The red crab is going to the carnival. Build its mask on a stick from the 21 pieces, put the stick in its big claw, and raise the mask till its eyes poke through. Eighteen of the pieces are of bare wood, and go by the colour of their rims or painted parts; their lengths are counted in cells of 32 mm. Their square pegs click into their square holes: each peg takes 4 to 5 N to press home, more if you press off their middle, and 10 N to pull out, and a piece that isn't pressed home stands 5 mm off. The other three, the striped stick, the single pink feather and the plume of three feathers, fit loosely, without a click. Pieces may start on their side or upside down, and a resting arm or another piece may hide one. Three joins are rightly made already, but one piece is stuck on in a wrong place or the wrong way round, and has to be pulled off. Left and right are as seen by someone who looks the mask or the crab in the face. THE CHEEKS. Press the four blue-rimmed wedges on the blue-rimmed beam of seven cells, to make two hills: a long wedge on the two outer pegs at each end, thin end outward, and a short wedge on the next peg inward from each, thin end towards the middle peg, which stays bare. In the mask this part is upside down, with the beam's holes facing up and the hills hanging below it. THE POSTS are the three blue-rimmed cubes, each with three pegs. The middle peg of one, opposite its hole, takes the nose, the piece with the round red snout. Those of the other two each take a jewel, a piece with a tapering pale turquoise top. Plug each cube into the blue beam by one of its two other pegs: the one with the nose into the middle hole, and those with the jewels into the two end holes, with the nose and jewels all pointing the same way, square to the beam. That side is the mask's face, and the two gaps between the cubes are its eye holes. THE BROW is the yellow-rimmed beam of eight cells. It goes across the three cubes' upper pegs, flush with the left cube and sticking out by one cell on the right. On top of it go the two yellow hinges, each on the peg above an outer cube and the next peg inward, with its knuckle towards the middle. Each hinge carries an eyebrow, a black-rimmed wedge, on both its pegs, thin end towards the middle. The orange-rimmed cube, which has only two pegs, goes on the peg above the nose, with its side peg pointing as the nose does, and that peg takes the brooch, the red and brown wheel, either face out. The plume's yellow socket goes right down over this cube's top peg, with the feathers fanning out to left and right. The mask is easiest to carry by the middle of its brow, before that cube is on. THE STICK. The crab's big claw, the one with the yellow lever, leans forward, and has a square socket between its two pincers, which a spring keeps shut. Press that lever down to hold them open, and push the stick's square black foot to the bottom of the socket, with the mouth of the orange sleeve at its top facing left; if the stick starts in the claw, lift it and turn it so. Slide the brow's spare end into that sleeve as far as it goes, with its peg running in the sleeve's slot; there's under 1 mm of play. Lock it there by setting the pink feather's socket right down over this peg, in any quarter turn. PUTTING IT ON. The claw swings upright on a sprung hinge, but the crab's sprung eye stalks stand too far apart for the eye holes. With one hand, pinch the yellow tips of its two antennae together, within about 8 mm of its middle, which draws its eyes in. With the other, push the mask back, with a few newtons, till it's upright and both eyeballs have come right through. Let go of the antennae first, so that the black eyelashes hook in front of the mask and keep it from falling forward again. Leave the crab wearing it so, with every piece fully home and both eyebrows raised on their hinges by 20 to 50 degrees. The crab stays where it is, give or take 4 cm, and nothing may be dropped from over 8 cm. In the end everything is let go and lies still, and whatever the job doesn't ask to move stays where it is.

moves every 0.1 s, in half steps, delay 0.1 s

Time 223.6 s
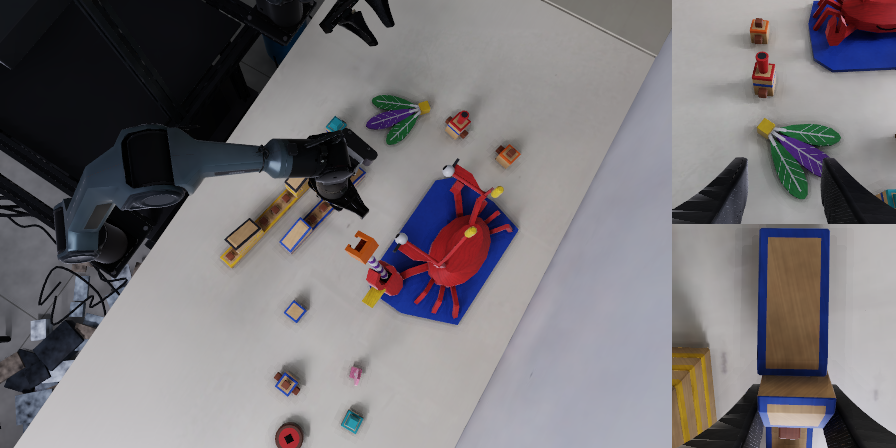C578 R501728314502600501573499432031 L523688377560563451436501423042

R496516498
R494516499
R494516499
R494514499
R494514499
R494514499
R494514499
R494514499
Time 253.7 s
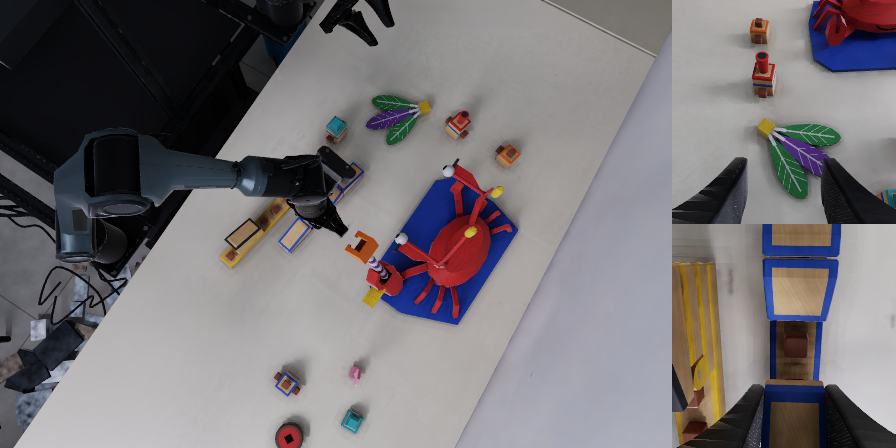C578 R491727305501600502574500433031 L523688377560563451436501423043

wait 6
R500502500
hold
R500506500
R500508500
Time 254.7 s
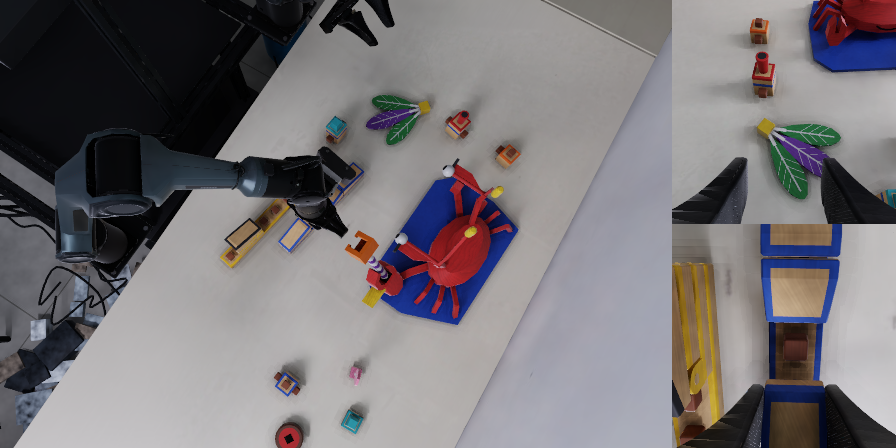C578 R492728305501600502574500433031 L523688377560563451436501423043

R500508500
R498508501
R498506501
R500506500
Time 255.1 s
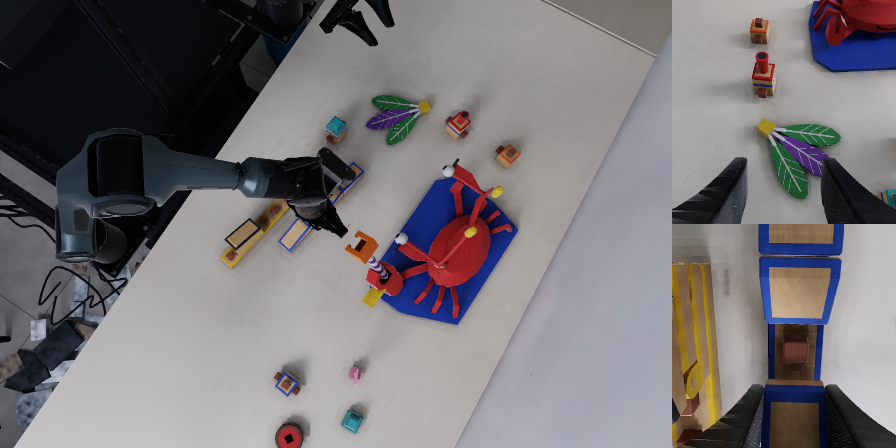C578 R491729305501600502574500433031 L523688377560563451436501423043

hold
hold
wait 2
R496506501
R494512502
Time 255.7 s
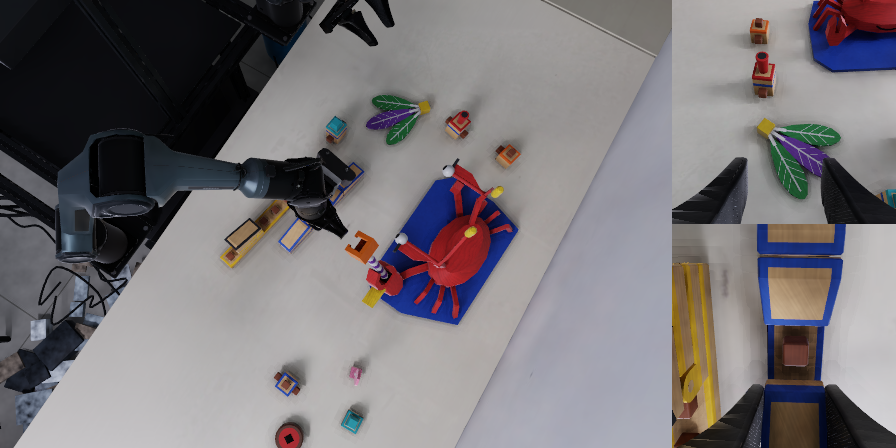C578 R491729305501600502574500433031 L523688377560563451436501423043

R493516500500500503490
R490518500
R488522501499500506490
R486524501500500507490
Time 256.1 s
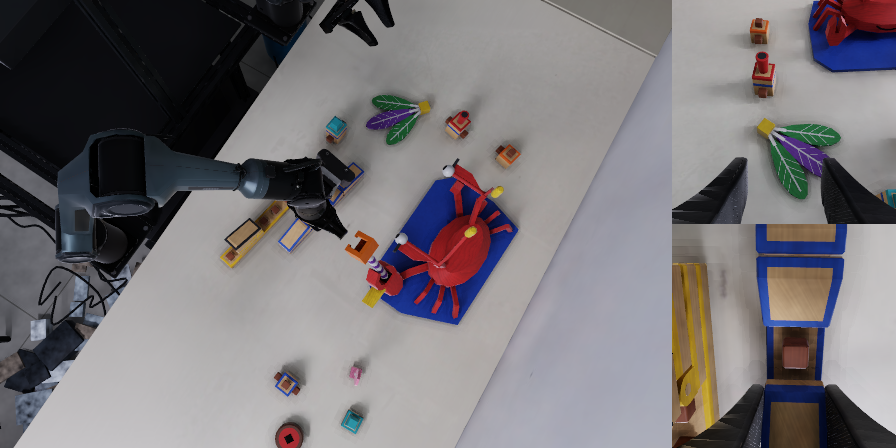C578 R491730305502600502574500432031 L523688377560563451436501423043

R487522499499500506490
R487520499
R487518499
R487518499502500506490
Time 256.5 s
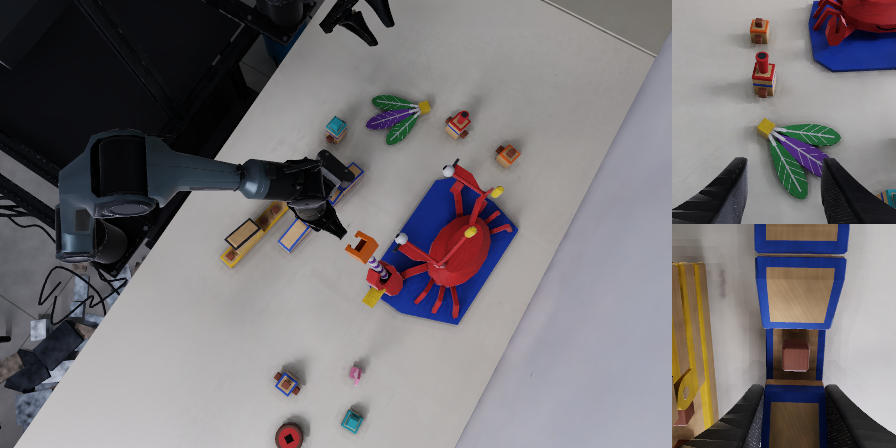C578 R491731305502600502574500432031 L523688377560563451436501423043

R487518499500500507490
R487518499499500508490
R493510500499500506490
R496504501500500503490
R500500500500500500490
R503496500
R501496502
hold
R501496502
R503496500
R504496502
R503496500
R503496500
R503496500
R504496502
R504496502
R503496500
R503496500
R503496500
R503496500 L500502500498498501500
R503496500 L500504500500498503500
R503496500 L499512498499494513500
R503498500 L499520498498490521500
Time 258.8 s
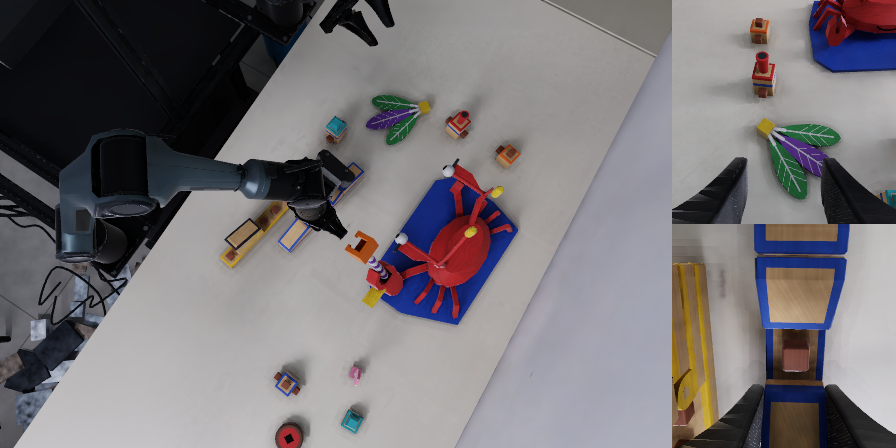C578 R491731305501600502574500432031 L523689377560564452437500422043

L498530497498484531500
L497534492495480538500
L496534491493478542500
L494534492493478545500
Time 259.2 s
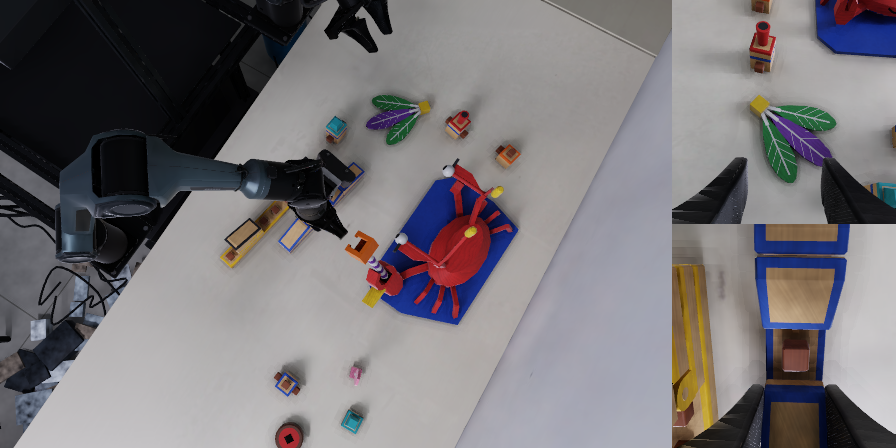C578 R492731305501600502574500432031 L523694376553572456444490418043

L493534490493476545500
L491534487493476545500
L489532488493476542500
L489530488493476542500
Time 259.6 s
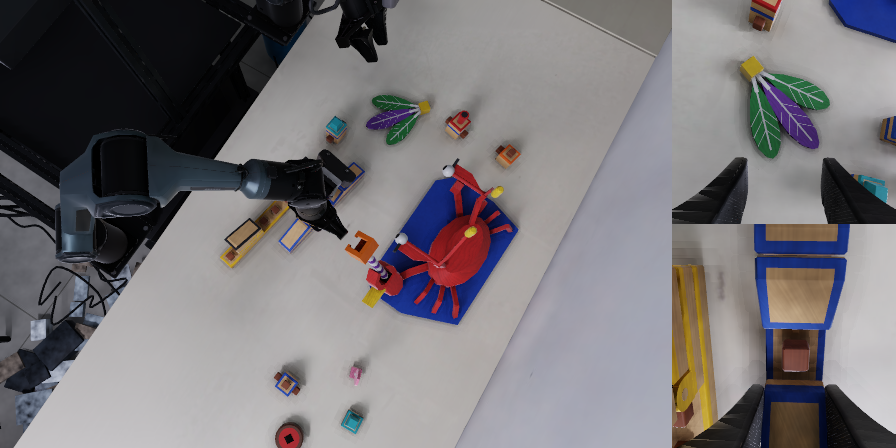C578 R492731305501600502574500432031 L522700375538583459461474411043

L488530487494476543508
L487530485493476545508
L487528485494476543500
L484526484494476543500
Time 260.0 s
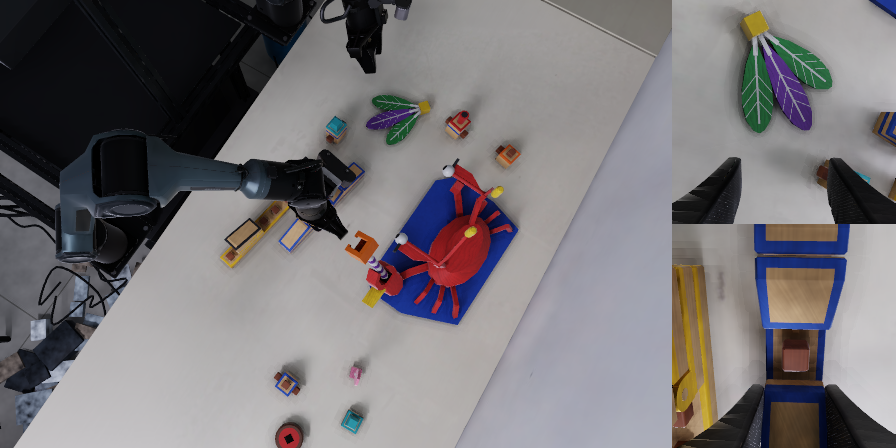C578 R492731305501600502574500432031 L521706373524589461478466408050

L484526484494476543500
L481526484494474543500
L481526484494474543500
L481524484494476543500
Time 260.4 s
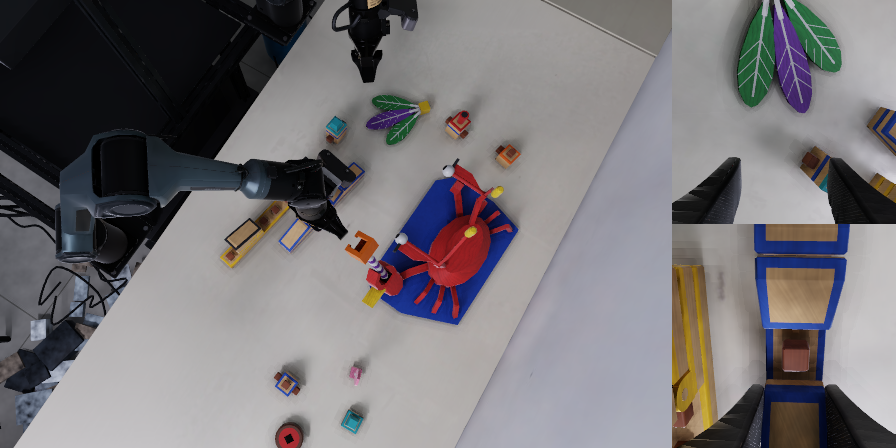C578 R492731305501600502574500432031 L518711371507592462503461408050

L481522484494476543500
L480522482494476543500
L479520481495476545500
L480520482495476545500
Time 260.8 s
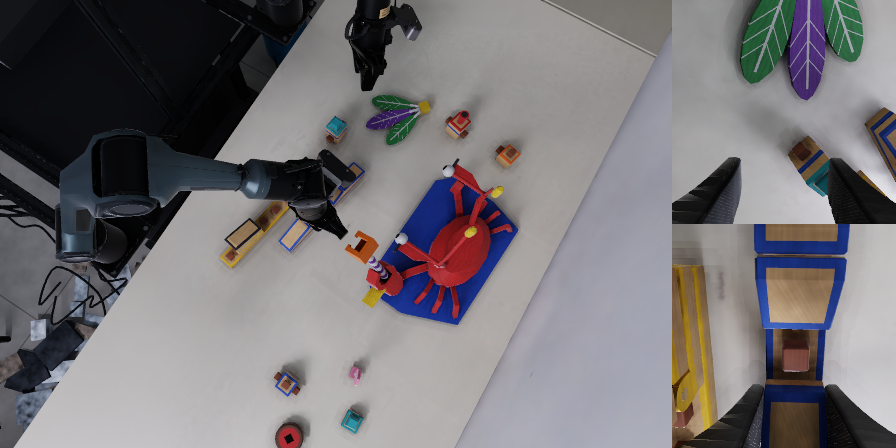C578 R492731305501600502574500432031 L516715369493591460522462410050

L480518482495476545500
L482516481495474545500
L480514480495474545500
L482512481494474543500
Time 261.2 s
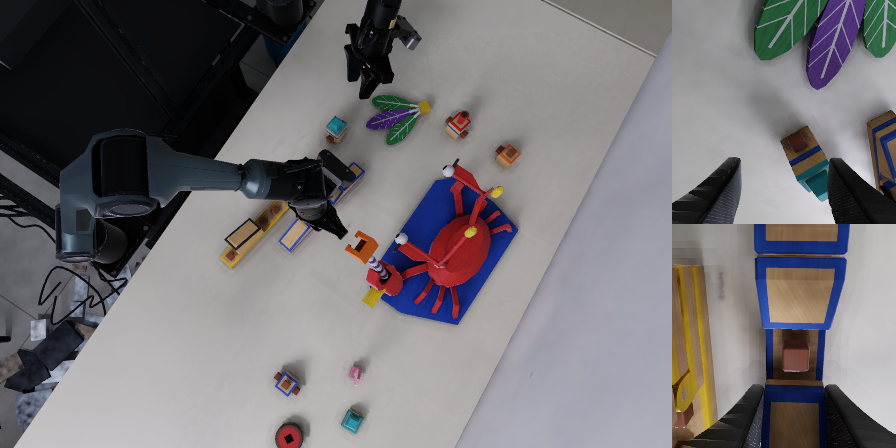C578 R492731305501600502574500432031 L514720366477587456545470416050

L483510480494476543500
L485508479494476543500
L486506478495474545500
L486506478495474545500
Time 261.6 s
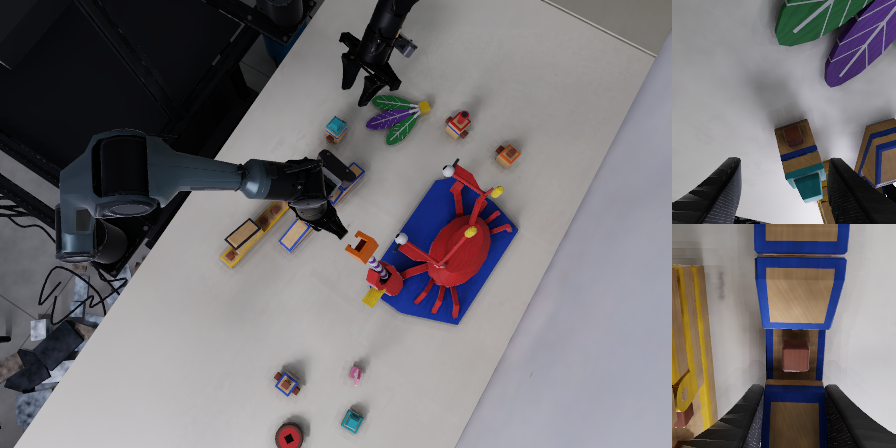C578 R492731305501600502574500432031 L512723364466580451560479423050

L488506477494474543500
L488506477495476541500
L488504477495482533500
L489504478496486525500
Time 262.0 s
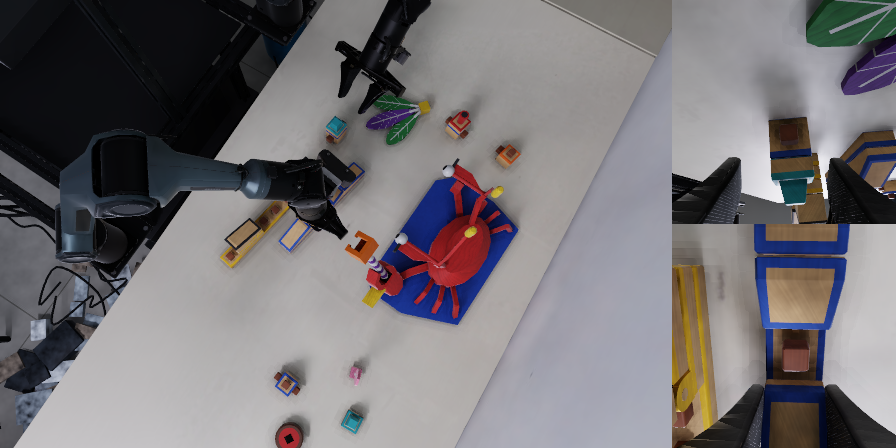C578 R492731305501600502574500432031 L510725361457572445574493433050

L489502481496490518500
L488500484495494513500
L487502485497496510500
L482504486497498510500
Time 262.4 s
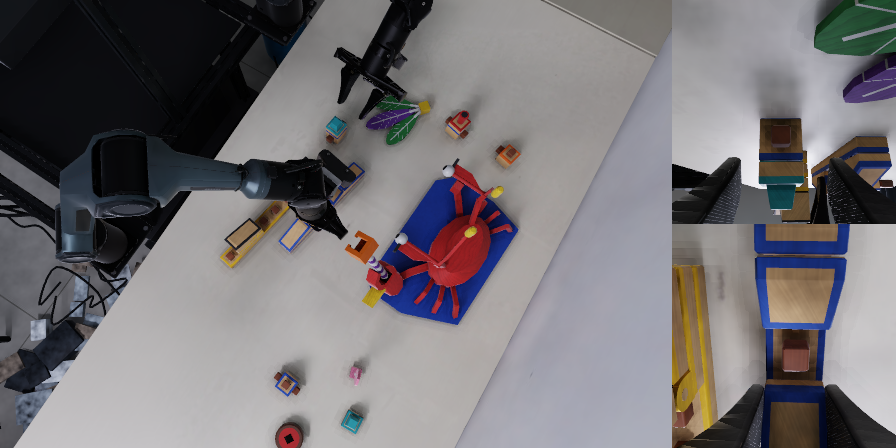C578 R492731305501600502574500432031 L510727359455568442578498438050

L481506487497500507500
L483504490499502506500
L485502493
L487500495
